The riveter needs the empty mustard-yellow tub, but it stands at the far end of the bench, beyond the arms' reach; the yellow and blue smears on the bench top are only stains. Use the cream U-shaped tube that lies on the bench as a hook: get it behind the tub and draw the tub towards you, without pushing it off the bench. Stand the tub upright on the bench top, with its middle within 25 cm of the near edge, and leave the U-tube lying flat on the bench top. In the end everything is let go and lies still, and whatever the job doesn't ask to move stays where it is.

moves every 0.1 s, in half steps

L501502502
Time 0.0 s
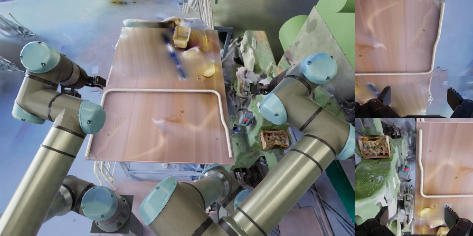C557 R587658382501588548400499503088 L418655388501587550400499502087

L501506511
L502516523
L503526536500500498500
L503534546
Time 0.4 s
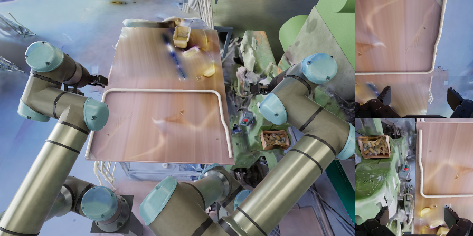C557 R587658382501588548400499503088 L419658392501587550400500502087

L502542556503500497500
L498552564
L495564569503500497500
L489572574503500497500
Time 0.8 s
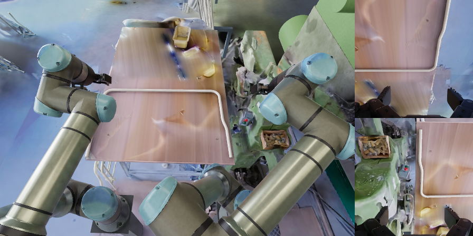C557 R587658382501588548400499503088 L419668404503586552400502503087

L485582575
L477590575505500497500
L471598571505500497500
L463606565507500496500
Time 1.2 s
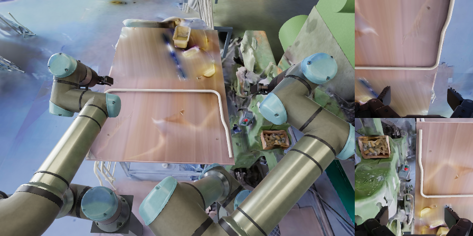C557 R587658382501588548400499503088 L414685417505584554400504503087

L456612557505500495500
L449618547507500498500
L445620537507500498500
L440622524509500498500
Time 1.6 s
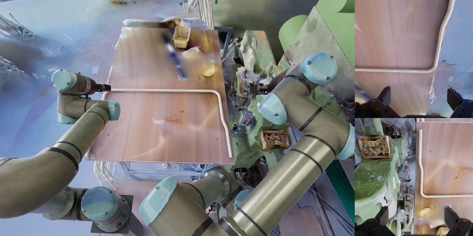C557 R587658382501588548400499503088 L405706426506581558400506503087

L437622511509500498500
L436620498509500498500
L436616484508500500500
L437610471508498500500
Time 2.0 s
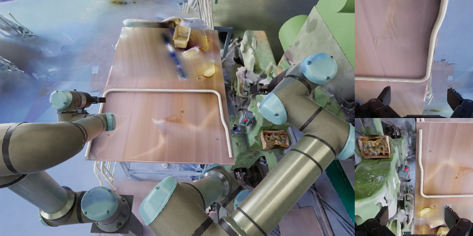C557 R587658382501588548400499503088 L394727425507578563400506503087

L440604460510500501500
L446596453510500501500
L450588444510500501500
L456578437510500502500
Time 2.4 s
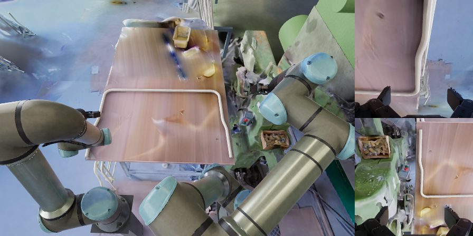C557 R587658382501588548400499503088 L385742418507574567400506503087

L460568430510500502500
L466558429510500502500
L473550429508498502500
L478542432507500504500
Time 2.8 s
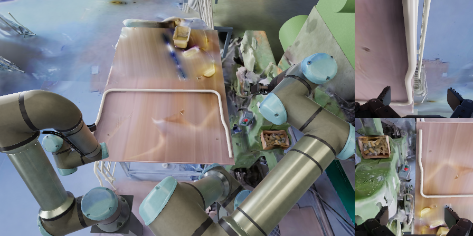C557 R587658382501588548400499503088 L378754404505569572400504503087

L484534434507500504500
L487526439507500504500
L492520444506500501500
L492514450505500503500
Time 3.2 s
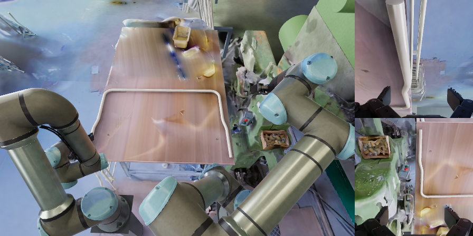C557 R587658382501588548400499503088 L376759393504566575400502503087

L494510457
L496508466503498503500
L498506475
L500504485
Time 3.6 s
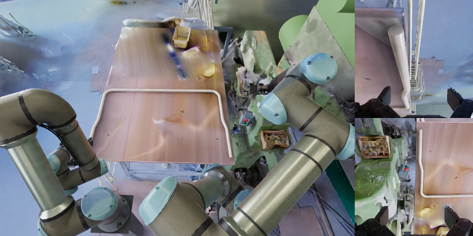C557 R587658382501588548400499503088 L375760387502565576400500503087

L500500494
hold
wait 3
L501510502502502500500
L503520505
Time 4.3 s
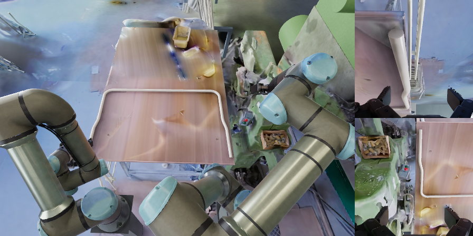C557 R587658382501588548400499503088 L376761387503565576400500503087

L502530507
L502530507500502500500
L502528507
L504528507
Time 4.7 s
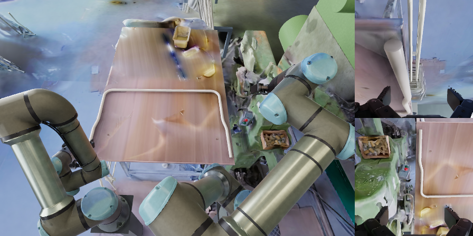C557 R587658382501588548400499503088 L376766388503564576400500504087

L503518505
L493512504500502500460
L483504502500502500460
L483502502500502500460
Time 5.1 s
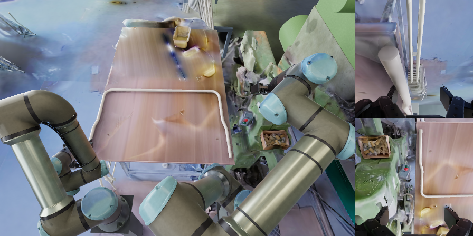C557 R587658382501588548400499503088 L375768388504564576400500505061

L485502500500500500460
L485502500500500500474
L484502500500498500479
L485500502500500500494
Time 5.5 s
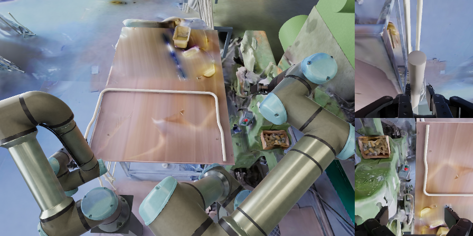C557 R587658382501588548400499503088 L372769388504565576400501505026

L485502502
L485502502
L487502501
L494504500
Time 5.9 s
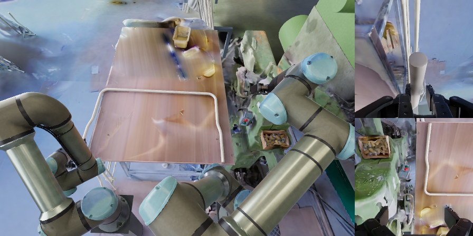C557 R587658382501588548400499503088 L370769389505565576400501505026

L496506501
L498508500
L498508500
L500508500
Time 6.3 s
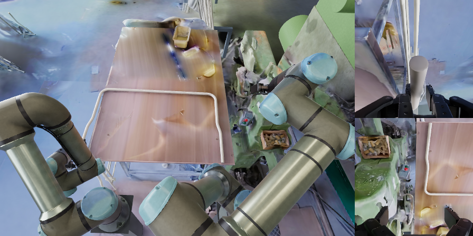C557 R587658382501588548400499503088 L370770389504565576400500505026

L500508500
L500506502
L500506500
L500506502
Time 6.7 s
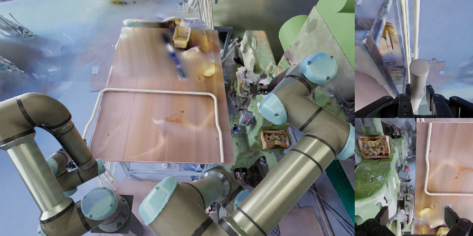C557 R587658382501588548400499503088 L370771389504565576400500505026

L500506500
L500506502
L500506500
L500506500
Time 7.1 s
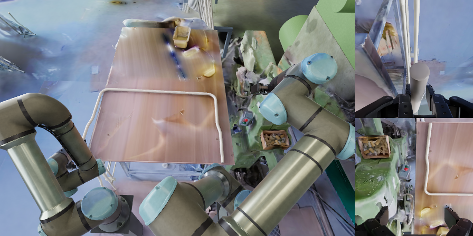C557 R587658382501588548400499503088 L370772389504565576400500505026

L500506500
L500506502
L500508502
L500506500
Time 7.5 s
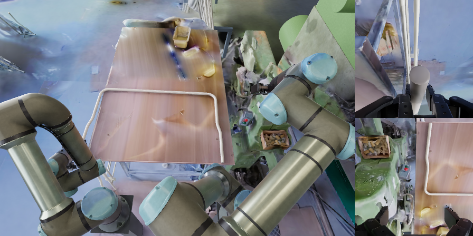C557 R587658382501588548400499503088 L370773389504565576400500505026

L500504500500500500474
L500502500500500500474
L500502500500500500475
L500502500500500500483
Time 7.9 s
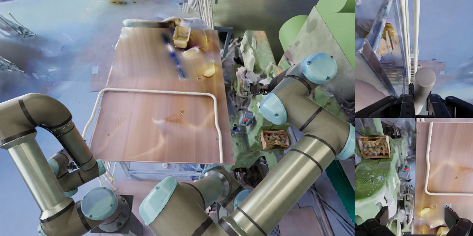C557 R587658382501588548400499503088 L370773389504564576400500505017

L500502500500500500483
L500502500500500500483
L500502500
L500500502
L500500502
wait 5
L500490506501500502490
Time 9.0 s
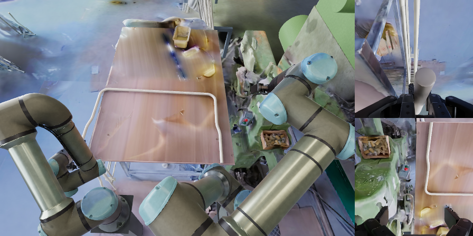C557 R587658382501588548400499503088 L370773389504564576400500505017

L503480513503500503490
L503472519505500503490
L504478516
L502478515503500503490
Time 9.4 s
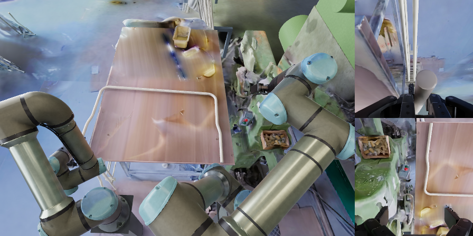C557 R587658382501588548400499503088 L370769392503563578400498505017

L504476516503500503490
L506472518505500505490
L506474518505500503490
L505472520505500503490
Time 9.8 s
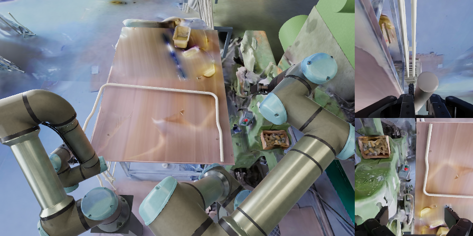C557 R587658382501588548400499503088 L371765395502561579400496505017

L503472519505500503490
L504476517
L502476515503500503490
L504474517503500503490
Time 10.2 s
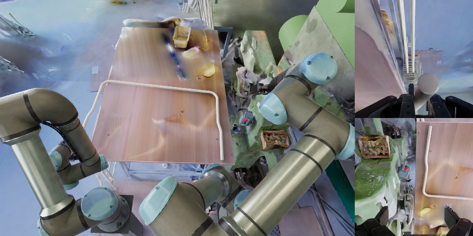C557 R587658382501588548400499503088 L372761398501559581400494505018

L505472520505500503490
L505472520505500503490
L503472519505500503490
L503470519505500505490
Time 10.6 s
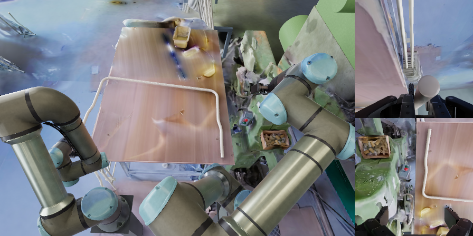C557 R587658382501588548400499503088 L373756402499557582400492505018

L503472519
L504476517503500503490
L504476517503500503490
L504476517505500503490
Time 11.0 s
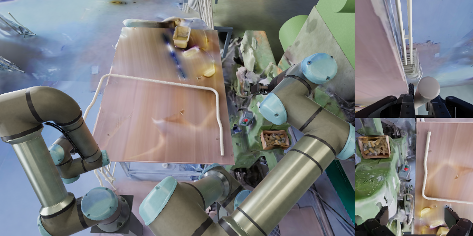C557 R587658382501588548400499503088 L373752405498555583401489505018

L503470519505500503490
L503472519505500503490
L503472521505502503490
L505472522505502503490
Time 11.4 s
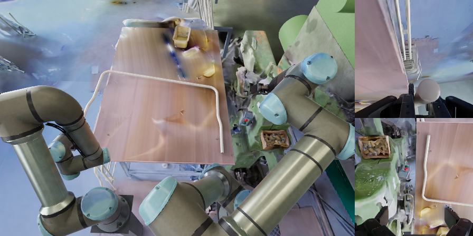C557 R587658382501588548400499503088 L374747409497552585401487505018

L503472519505500503490
L504474517
L502476517503500503490
L503474519503500503490
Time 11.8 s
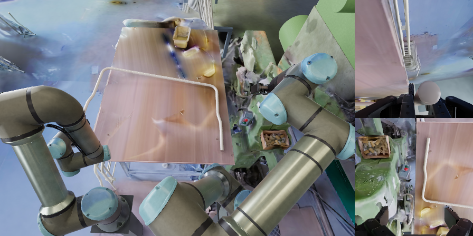C557 R587658382501588548400499503088 L375742412497551586401485505018

L505472520505500505490
L505472520505500505490
L503472519505500503490
L503472519505500503490
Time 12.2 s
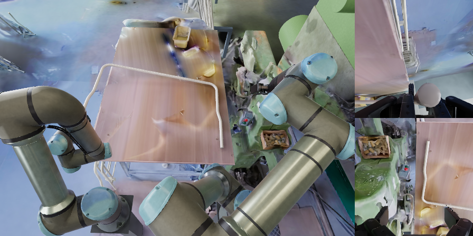C557 R587658382501588548400499503088 L376738415495548588402482504018

L503472519505500503490
L504476517
L504474517503500503490
L506474518503500503490
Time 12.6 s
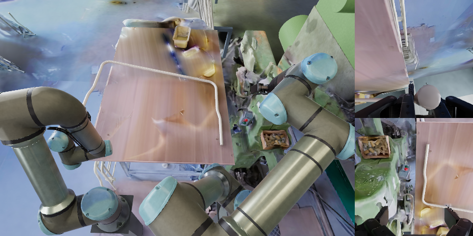C557 R587658382501588548400499503088 L376733419494546589402480504018

L505472520505500503490
L505472520505500503490
L505472520505500505490
L505470520
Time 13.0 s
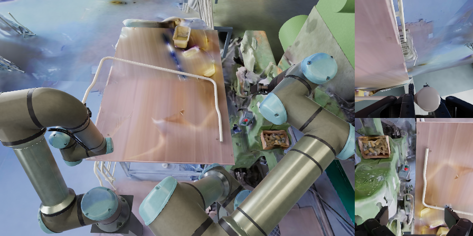C557 R587658382501588548400499503088 L377729422493544590403478503018

L505472522503500505490
L504474517
L506476518503500503490
L508474517503502503490
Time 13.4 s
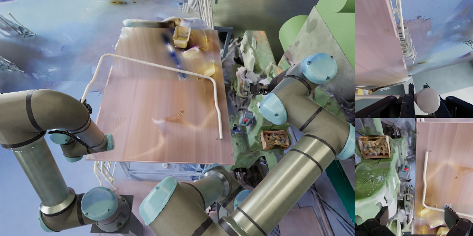C557 R587658382501588548400499503088 L378725425493542590403476503018

L509472521
L509472521503500505490
L507472520
L507474520503500505490
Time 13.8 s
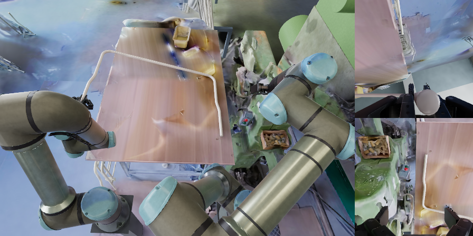C557 R587658382501588548400499503088 L380720429492541591404474503018

L507472520
L508476517503500503490
L508476517503500503490
L510476517
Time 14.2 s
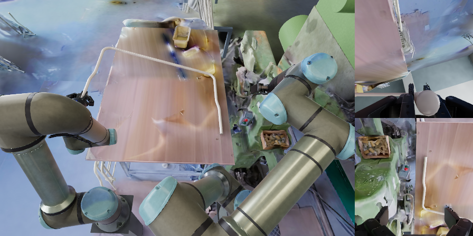C557 R587658382501588548400499503088 L381716432491540591404472503018

L511472521501500504490
L512472519
L509474521501500504490
L510474519503500505490
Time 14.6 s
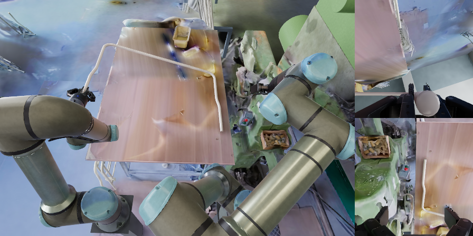C557 R587658382501588548400499503088 L383712435491540591405470503018

L512474519
L510476517
L510476517501500502490
L510476517501500504490
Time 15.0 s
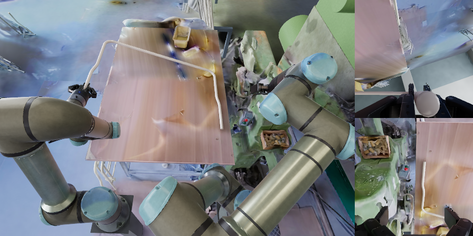C557 R587658382501588548400499503088 L385708439490539592405468503018

L512472519
L512472519499500504490
L512474519
L513474520501500504490
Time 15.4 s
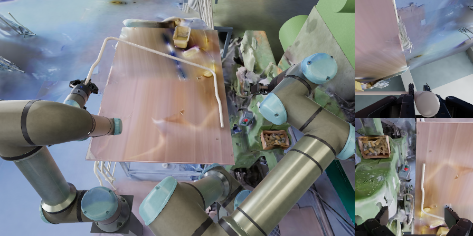C557 R587658382501588548400499503088 L388703442489539591406466503018

L512476519
L510478517501500504490
L510478517
L512476518501500504490
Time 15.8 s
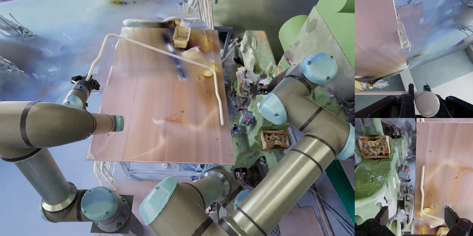C557 R587658382501588548400499503088 L390700446488539591407464503018

L513474520
L512474519501500504490
L512474519
L512474519499500504490
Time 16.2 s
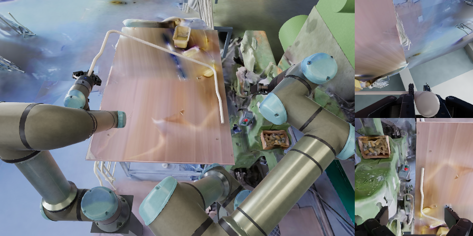C557 R587658382501588548400499503088 L392695449487538591408462503018

L513474520499500504490
L512478518
L512478518501500504490
L512478518
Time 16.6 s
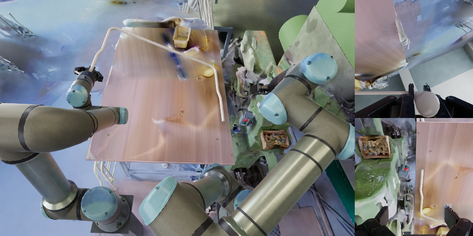C557 R587658382501588548400499503088 L394692452486538591409460503018

L513474520501500504490
L512476519
L513474520501500504490
L513474520
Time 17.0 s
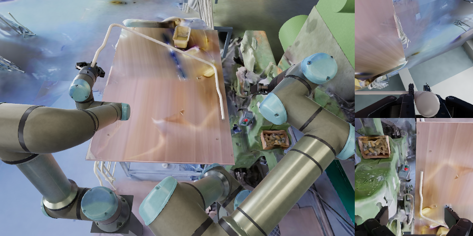C557 R587658382501588548400499503088 L397688456485538591410458503018

L513474520501500504490
L510478517
L511478515501500504490
L512478518
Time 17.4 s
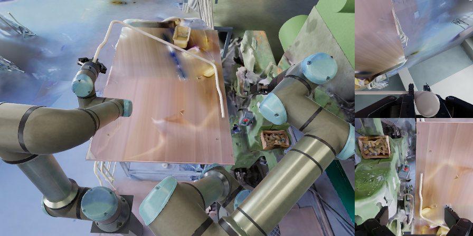C557 R587658382501588548400499503088 L399684459485538591410456503018

L513476520501500504490
L513476520499500504490
L513476520
L513474520499500504490
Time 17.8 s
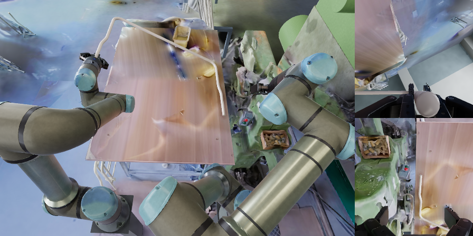C557 R587658382501588548400499503088 L401680462484538591411454503018

L515476520501500504490
L513478516
L513480516501500502490
L512480518501500504490
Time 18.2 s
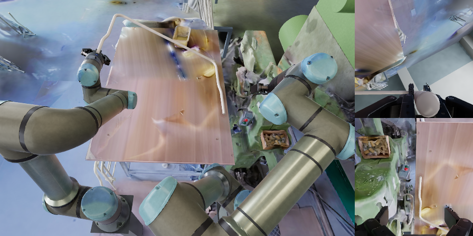C557 R587658382501588548400499503088 L404676466483537591413452503018

L515476520
L513478520499500504490
L513478520
L513478520499500504490
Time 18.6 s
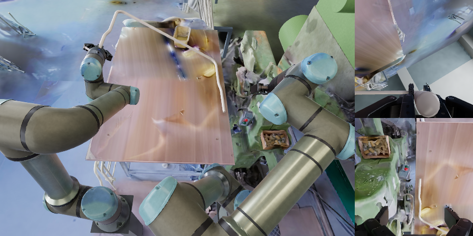C557 R587658382501588548400499503088 L406672469482537591414450504018

L515476520
L512482518501500504490
L512482518
L512482519501500504490
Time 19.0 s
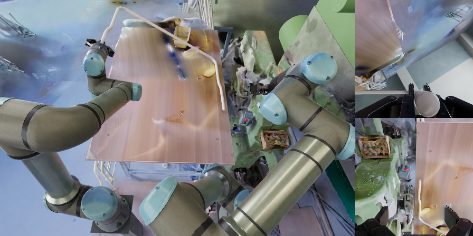C557 R587658382501588548400499503088 L409668473481537591415448503018

L515478522
L515480520499500504490
L515478520499500504490
L514480518
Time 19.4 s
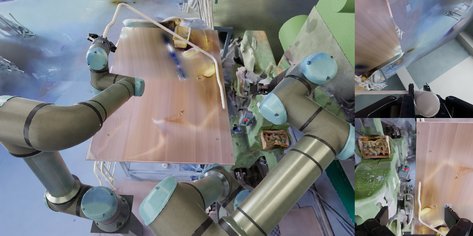C557 R587658382501588548400499503088 L411664476481536591416446504018

L512480519501500504490
L512480519
L510484517
L506492508
